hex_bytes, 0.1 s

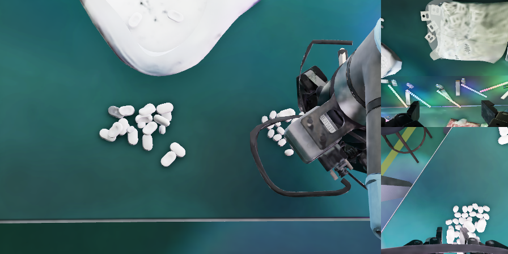R 229 759 201, 0 100 -1, -57 1 82, 29. L -320 372 276, 0 88 47, -100 0 -1, 87. Camera 790, 8 96 27, 100 -9 0

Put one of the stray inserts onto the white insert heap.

7F37FD801800800800ACA800800800800800800010
